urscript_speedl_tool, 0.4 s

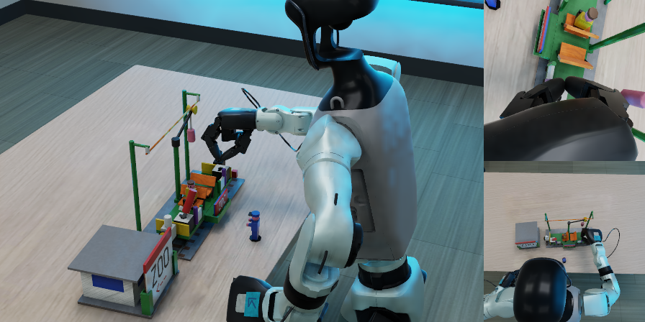R -47 759 1340, -36 88 -31, -93 -33 14, 0, tips -9 80 121, -7 86 120, -47 42 56. L 49 800 939, 40 57 72, -87 0 49, 30, tips 11 60 126, 12 98 130, 46 40 54. Camera 861, 0 50 87, 100 0 0

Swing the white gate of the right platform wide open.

speedl(in_tool([0.012, -0.010, 0.016, 0.30, -0.21, -0.55]), a=5) # right
rq_move(255) # right
set_thumb([0.000, 0.000, 0.000]) # right
set_index([0.000, 0.000, 0.000]) # right
set_middle([0.000, 0.000, 0.000]) # right
speedl(in_tool([0.000, 0.000, 0.000, 0.00, 0.00, 0.00]), a=5) # left
rq_move(157) # left
set_thumb([0.000, 0.000, 0.000]) # left
set_index([0.000, 0.000, 0.000]) # left
set_middle([0.000, 0.000, 0.000]) # left
